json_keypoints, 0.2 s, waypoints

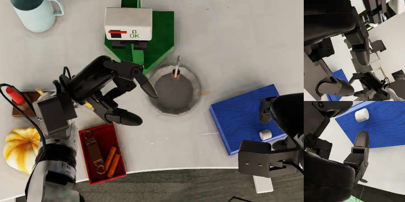R 217 -204 77, -1 1 -100, 99 17 -1, 38, tips 2 58 132, 0 107 127, -44 44 62. L 263 31 212, -58 -78 -24, -57 60 -57, 39, tips 15 -57 131, 14 -102 134, -33 -36 59. Camera 65 55 777, 34 -6 -94, -18 -98 0
{"right": {"points": [218.6, -205.8, 196.5, 188.1, -209.4, 76.9, 245.4, -199.5, 76.2], "thumb": [1.9, 58.5, 132.2], "index": [-0.1, 106.8, 127.3], "middle": [-43.6, 44.4, 62.1]}, "left": {"points": [332.5, 124.2, 240.3, 246.1, 48.2, 195.3, 279.5, 13.2, 228.6], "thumb": [15.0, -57.1, 131.3], "index": [14.2, -101.8, 134.1], "middle": [-32.7, -36.3, 58.9]}}

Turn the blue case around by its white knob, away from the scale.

{"right": {"points": [217.7, -204.7, 200.1, 185.7, -209.1, 80.2, 249.2, -197.9, 80.1], "thumb": [2.0, 58.9, 132.1], "index": [0.0, 106.1, 127.2], "middle": [-43.6, 44.4, 62.0]}, "left": {"points": [333.0, 124.5, 240.2, 244.5, 50.4, 194.0, 281.4, 11.9, 230.2], "thumb": [15.4, -58.9, 130.9], "index": [14.5, -100.2, 133.8]}}
